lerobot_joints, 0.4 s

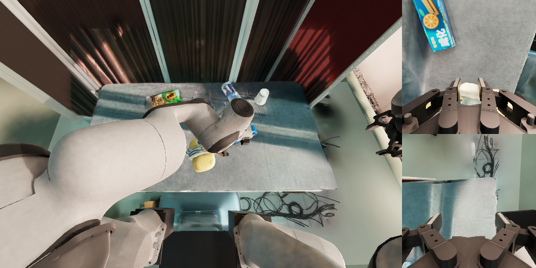R joints -12 -12 -33 -126 -9 116 4, 334 -621 321, -1 -3 -100, -100 0 1, 85. L joints -11 4 -34 -135 8 132 -15, 348 -83 161, -2 12 -99, -99 -17 0, 28. Camera 108 -22 864, 40 3 -92, 3 -100 -2
{"right_j1.pos": -11.9, "right_j2.pos": -12.3, "right_j3.pos": -33.3, "right_j4.pos": -125.7, "right_j5.pos": -9.4, "right_j6.pos": 115.8, "right_j7.pos": 4.1, "right_grip.pos": 100, "left_j1.pos": -10.8, "left_j2.pos": 4.0, "left_j3.pos": -34.3, "left_j4.pos": -134.7, "left_j5.pos": 7.9, "left_j6.pos": 131.8, "left_j7.pos": -15.2, "left_grip.pos": 33}

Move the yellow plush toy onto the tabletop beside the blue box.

{"right_j1.pos": -12.0, "right_j2.pos": -9.0, "right_j3.pos": -34.6, "right_j4.pos": -123.1, "right_j5.pos": -7.4, "right_j6.pos": 115.9, "right_j7.pos": 0.9, "right_grip.pos": 100, "left_j1.pos": -16.8, "left_j2.pos": 15.2, "left_j3.pos": -35.3, "left_j4.pos": -121.9, "left_j5.pos": 17.4, "left_j6.pos": 126.4, "left_j7.pos": -16.7, "left_grip.pos": 0}
